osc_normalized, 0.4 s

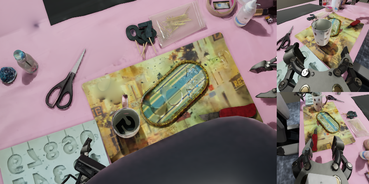R 271 -354 126, 20 88 -44, 97 -23 -1, 65. L 255 55 77, 63 -73 -25, -75 -66 1, 120. Camera 183 12 1005, 20 -8 -98, -38 -93 0

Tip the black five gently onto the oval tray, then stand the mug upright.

[0.000, 0.000, 0.000, 0.000, 0.000, 0.000, -0.08, 0.110, -0.129, -0.047, 0.001, -0.014, -0.002, -0.99]
